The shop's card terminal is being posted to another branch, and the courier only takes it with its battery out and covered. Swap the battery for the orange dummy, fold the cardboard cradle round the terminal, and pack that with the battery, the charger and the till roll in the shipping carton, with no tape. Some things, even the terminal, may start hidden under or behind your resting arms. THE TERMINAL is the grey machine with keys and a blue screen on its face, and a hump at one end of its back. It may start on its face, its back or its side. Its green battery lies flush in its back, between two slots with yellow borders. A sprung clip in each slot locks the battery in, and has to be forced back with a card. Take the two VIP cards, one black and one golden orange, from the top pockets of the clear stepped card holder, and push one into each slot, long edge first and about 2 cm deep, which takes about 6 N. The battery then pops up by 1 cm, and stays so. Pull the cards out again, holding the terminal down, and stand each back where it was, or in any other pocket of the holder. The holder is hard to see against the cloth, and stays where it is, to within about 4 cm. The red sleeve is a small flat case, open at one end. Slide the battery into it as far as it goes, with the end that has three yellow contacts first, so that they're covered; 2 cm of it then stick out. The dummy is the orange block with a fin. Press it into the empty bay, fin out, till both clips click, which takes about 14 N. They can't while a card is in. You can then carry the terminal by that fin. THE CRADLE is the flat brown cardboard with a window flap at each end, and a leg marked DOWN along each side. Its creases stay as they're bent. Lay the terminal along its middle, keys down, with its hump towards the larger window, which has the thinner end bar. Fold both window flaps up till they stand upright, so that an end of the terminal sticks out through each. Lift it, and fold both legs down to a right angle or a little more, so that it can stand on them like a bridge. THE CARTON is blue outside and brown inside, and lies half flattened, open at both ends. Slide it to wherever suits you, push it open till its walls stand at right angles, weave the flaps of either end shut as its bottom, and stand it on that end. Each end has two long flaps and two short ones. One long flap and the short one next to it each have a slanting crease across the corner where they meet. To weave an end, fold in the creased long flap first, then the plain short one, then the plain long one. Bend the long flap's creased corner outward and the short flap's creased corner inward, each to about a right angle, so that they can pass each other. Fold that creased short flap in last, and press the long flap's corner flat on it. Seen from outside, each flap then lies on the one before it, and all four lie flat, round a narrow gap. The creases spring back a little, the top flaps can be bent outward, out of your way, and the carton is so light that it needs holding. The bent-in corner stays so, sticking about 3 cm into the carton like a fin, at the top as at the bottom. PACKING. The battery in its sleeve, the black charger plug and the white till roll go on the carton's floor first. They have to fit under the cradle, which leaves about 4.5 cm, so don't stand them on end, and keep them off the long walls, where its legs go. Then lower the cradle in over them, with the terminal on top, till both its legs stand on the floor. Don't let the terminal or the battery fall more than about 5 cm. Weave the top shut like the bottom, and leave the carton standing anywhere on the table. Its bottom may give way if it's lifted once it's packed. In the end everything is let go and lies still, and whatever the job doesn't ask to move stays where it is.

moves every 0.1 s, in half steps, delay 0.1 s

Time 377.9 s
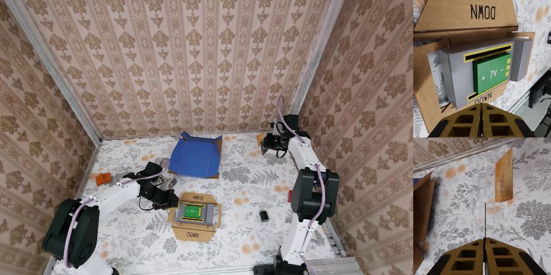C547 R570679404476578558595531498001 L467701334564577493576436492000

hold
hold
hold
R500500500
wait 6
R502502501
R503504503
R505506504
R507508505
R507510505499502497500
R508512507
R510514508
R512516508 L500504500
R513518511
R513520511499502496500
R515522512
R517524512499504496500
R518526515498504495500
R518528515498504493500
R520530516498504493500
R522532516498504493500
R519532517498504493500
R519532517498504495500
R517530517499504496500
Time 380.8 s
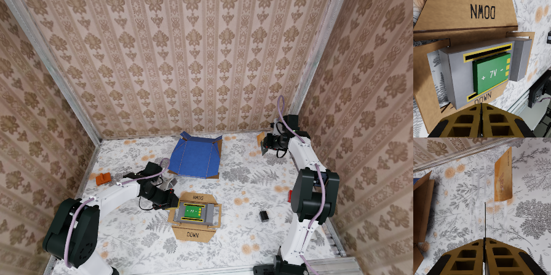C547 R570679403477578558595531497001 L467701334564576493576436492000

R517530517499504496500
R517532517498504495500
R518532515498504495500
R518532515498504495500
R518532515498504495500
R518532515498504495500
R518532515498504495500
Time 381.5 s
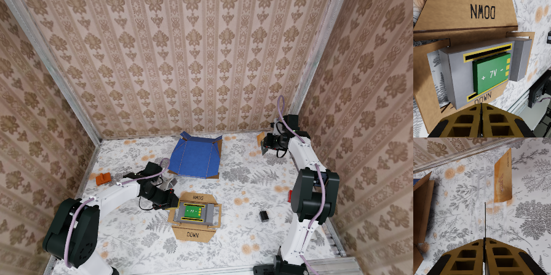C547 R570679404477578559595531497001 L467701334564576493576436492000

R515528512
R510520508
R504506506
R503500503
R501502503
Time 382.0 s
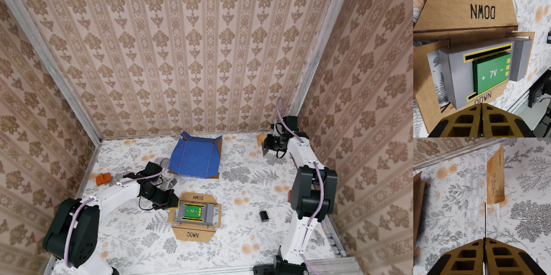C547 R572683405479579558596529495001 L467701334564576493576436492000

hold
R501504503
R501506503
R501508503
R501512503497498501500
R499514502
R500516500
R500510500
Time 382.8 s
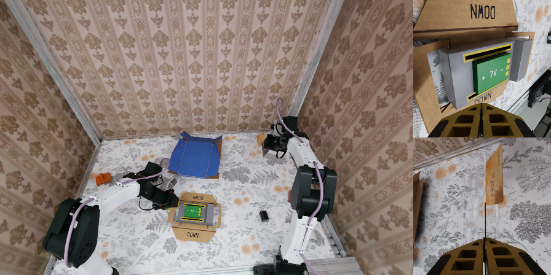C547 R572684406479579558596529495001 L467701334564576493576436492000

R500508500
R500510500498500499500
R500512500
R500516500496500501500
R500520500
R498520499
R498518499496498501500
R498516499
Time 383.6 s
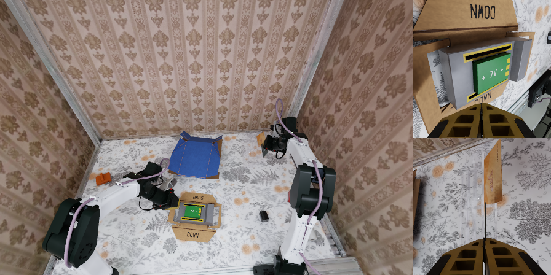C547 R572686406479580557596529494001 L467701334564576493576436492000

R498518499
R498518499496498501500
R498518499
R500520500494498500500
R500520500
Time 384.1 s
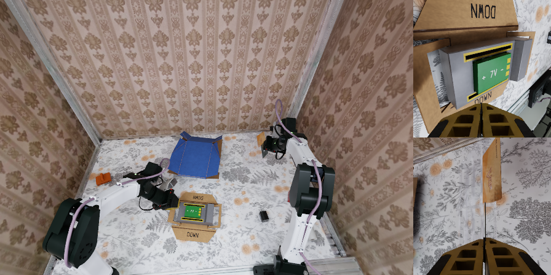C547 R572688406479581555595529494001 L467701334564576493576436492000

R498518499
R498512499496498501500
R498510499
R498514499
R498514499
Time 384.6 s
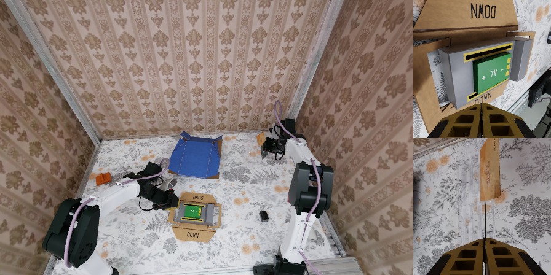C547 R572691406479582554595529493001 L467701334564576493576436492000

R498514499496498501500
R498512499
R498512499
R500506500
hold
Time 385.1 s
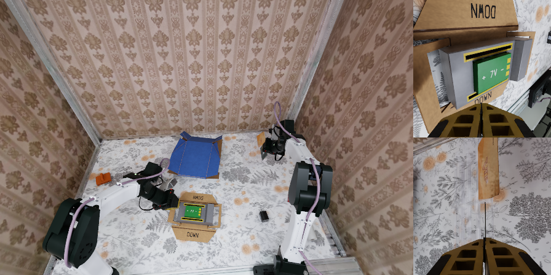C547 R572692406479582553595529493001 L467701334564576493576436492000

hold
hold
hold
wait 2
R499500496
R499502496
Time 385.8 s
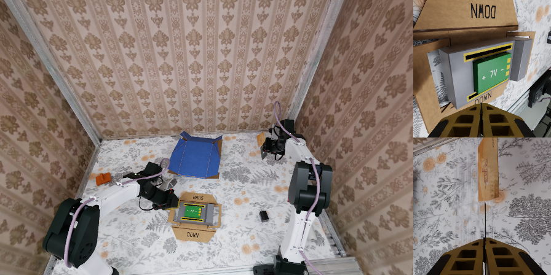C547 R572692406479582553595529493001 L467701334564576493576436492000

R498502495
R498502495
R498502495
R498502495
R498502495
R498504495
R497502497
hold
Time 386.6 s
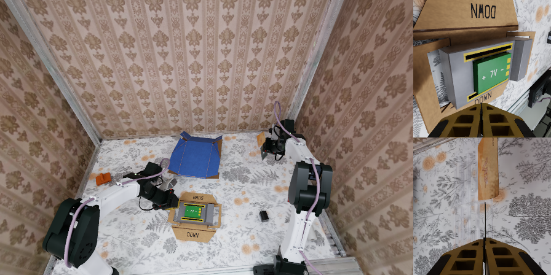C547 R572692406479583552595529493001 L467701334564576493576436492000

R499500497500500500540
R498500499500500500540
R498500499500500500535
R498500499500500500512
R498500499500500500506
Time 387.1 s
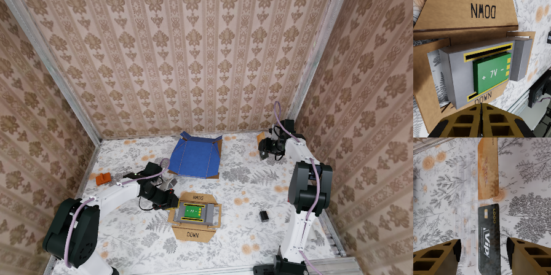C547 R572692406479583552595529493047 L467701334564576493576436492000

hold
hold
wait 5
R498498499500500500531 L502492501507504498540
R498496499500500500531 L502486501512510496540
R500492500502500501516 L506478500524518492540
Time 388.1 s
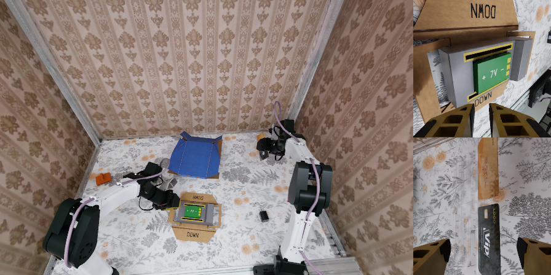C547 R572692406479583552595529493072 L467701334564576493576436492027

R500490500 L510470501534526487529
R498488499 L512464502542530483521
R498484499503500499500 L516454510552534480507
R498482499 L518450515555536477500
R500478500504500499500 L520452516557536476500
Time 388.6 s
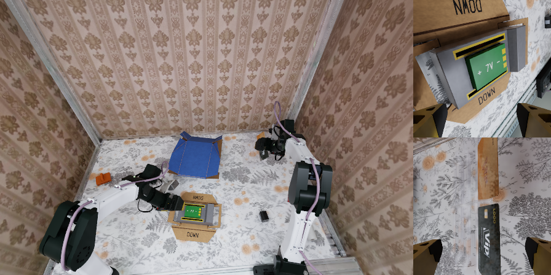C547 R572692406479583552595529493080 L467700332567574493570434472067

R500470500506500500500 L520458516557536476500
R500464500509500499500 L519458513557536476500
R498450499511500498500 L520458516557536476500
R499436497516500497500 L520456516558536474500
R499414496520500497500 L520458516558536474500
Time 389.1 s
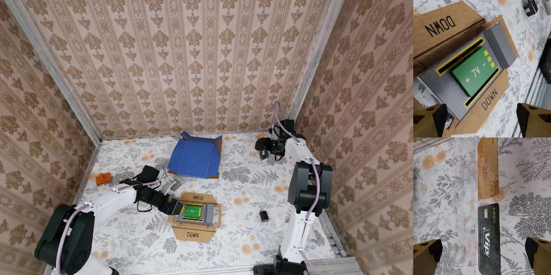C547 R572692406479583552595529493080 L469698332574567495553438443067

R500396494525500496500 L521458514558536474500
R511422468522504493500 L519460513556532475500
R525458443517510489500 L519460513552530478500
R537492426513512488500 L517462512548526479500
R536492453513512488500 L514462514538520482500
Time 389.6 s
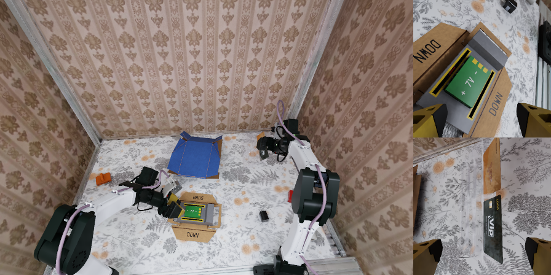C547 R572684401480580557596528494080 L471697333579561496536448423067

R541488462518512485500 L513466511536520483500
R542486460521512484500 L511470510536520483500
R544492441521512482500 L514472509538522482500
R539480461521510484500 L512476508533518486500
R540480465522510485500 L512480508531518485500
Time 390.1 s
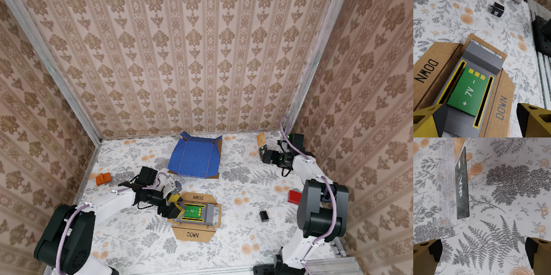C547 R579692386490582557597521486080 L473695333584555496521461410067

R541486462523510483500 L512484508531518485500
R546498442519514481500 L512486508533520484500
R537488460519510483500 L511490506526516486500
R538484465519510483500 L511492506528518487500
R542488460521510482500 L511492506528520487500
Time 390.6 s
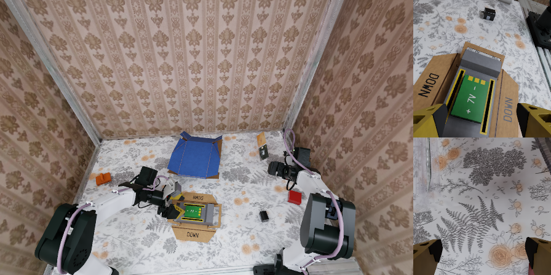C547 R585695375500580560597515480080 L474694333586551494510473404067

R547500440517514481500 L513494507533522486500
R539494457517510483500 L510490508526518486500
R539490463519510481500 L512492508529518485500
R541492457519510481500 L512494508531520484500
R544500443517512481500 L512498508531520484500
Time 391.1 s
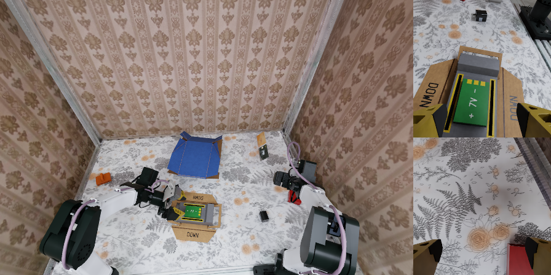C547 R591699365508578562596510474080 L475695333588548491499483401067

R536494460517510483500 L512496508526516486500
R531492473517506483500 L510498508521512488500
R529492478516506485500 L507498509516508491500
R530494477514506484500 L506502506511504493500
R526492480514506486500 L506502506508502494500
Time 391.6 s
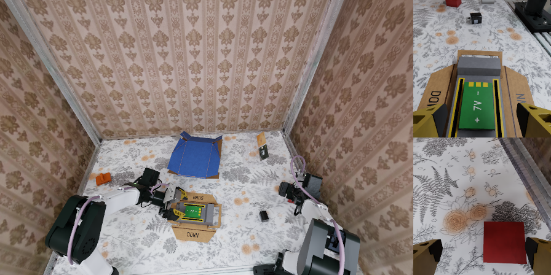C547 R596704354516576562595505469080 L476697333589544489490495401067

R522490487514504486500 L504502506506502494500
R519488490515504486500 L504500506506502494500
R518486492515502488500 L504500506504502495500
R516488497512502489500 L505498504504502495500
R512490502512502489500 L505496504504502495500
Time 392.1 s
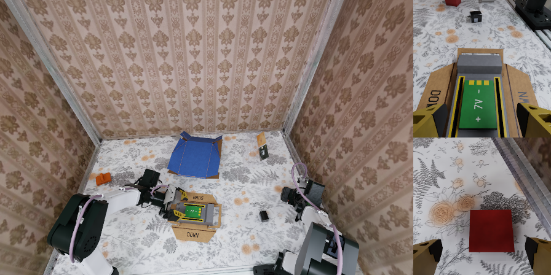C547 R599706349521575563594502466080 L476699334589544489490496401067

R507496505512500491500 L505492504504502495500
R505500504511500493500 L505492504504502495500
R507496505511500493500 L505492504504502495500
R507494505508500494500 L505492504504502495500
R505494504508500494500 L505492504504500495500
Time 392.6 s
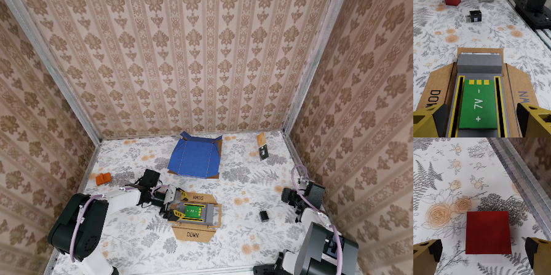C547 R600707349522573565594501466080 L476699334589544489489496401067

R506496502506500496500 L505492504504500495500
R506496502506500496500 L505492504504500495500
R504496501506500496500 L505490504504502495500
R504496501506500496500 L504490506
R504496501506500496500 L505490504
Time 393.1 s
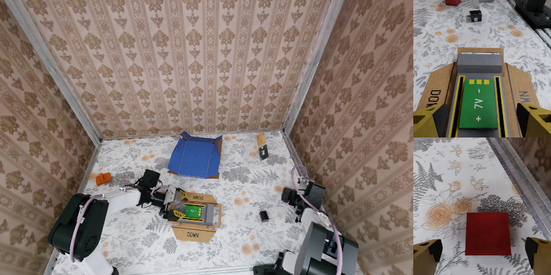C547 R600707349523573565594501466080 L476700334589544489489497401067

R504496501506502496500 L505490504
R504496501506502496500 L505490504
R504496501506502496500 L505490504
R504496501506500496500 L505490504
R504496501506500496500 L504490506
R504496501505500498500 L504492506
R504496501505500498500 L504494506
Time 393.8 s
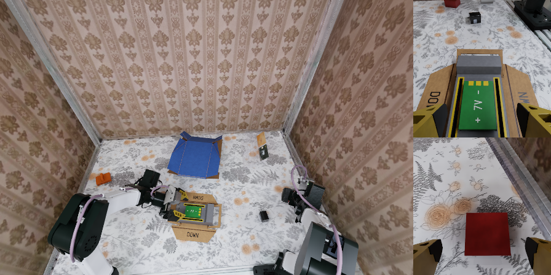C547 R600707349523572565594501466080 L476699333589543489489497401067

R504496501 L504494508
R504496501 L502494507
R504496501 L502496507
R502496501 L502496505
R502496501 L502496507
L502496507
L502496507
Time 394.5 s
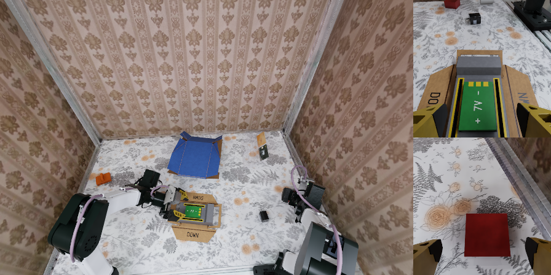C547 R600707349523572565594501466080 L476699333590543489489497401067

L502496507
R502496501 L502496507
R502494501 L502496507
R501494503 L502494507
R499496502 L502494505
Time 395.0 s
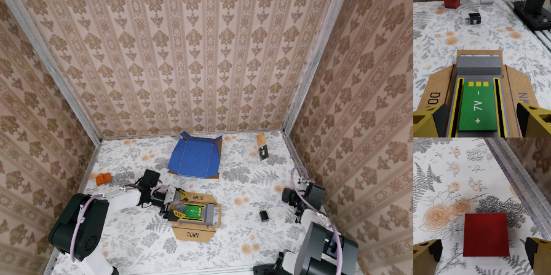C547 R600707349524571566594500466080 L476699333590543489488497401067

R499496502 L502494505
R500506500 L502504505
R501514498 L501512504501498498500
R503524499 L501522504
R503532499 L498528499
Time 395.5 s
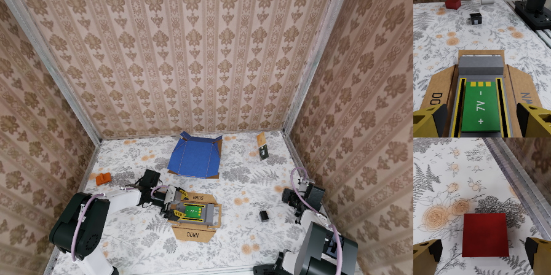C547 R601708349524571566594500465080 L476700334590542489488499401067

R502530501 L498532495
R503526503 L497534490
R502522507 L497532490
R502520507 L497532490
R500514506 L497524490
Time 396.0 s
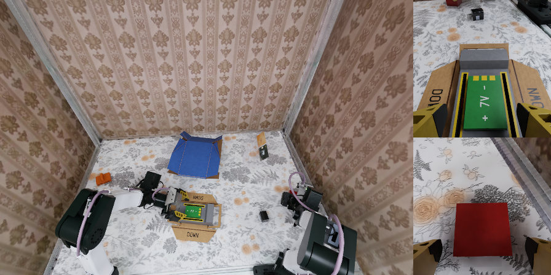C547 R601714348524572565594500465080 L476704335590542490489501401067

R502510507 L497522490
R502512507 L497522490
R499516504 L495524490
R497520501 L496526488495498502500
R499518504 L496526488495498502500
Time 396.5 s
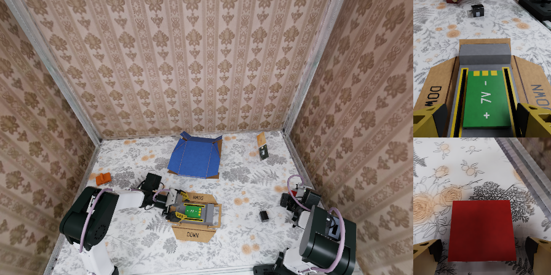C547 R601717348525571566594500465080 L476707335590542490489501401067

R499514504 L496522488
R499508504 L496518488495498502500
R499502504 L496514488493498502500
R499502504 L496512488493498502500
R497504501 L496512488493498502500
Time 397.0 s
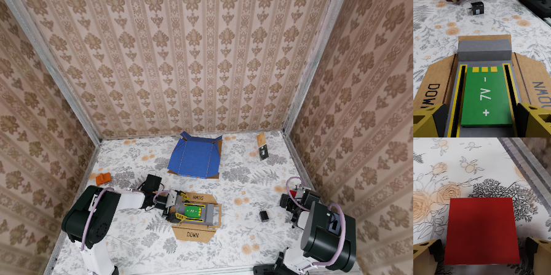C547 R601719349525570566594500465080 L476709335591541491489502401067

R497504501 L496512488493498502500
R496506501 L496512488493498502500
R496506501 L496512488492498504500
R496506501 L496512486490498503500
R496506499 L496512486490498503500
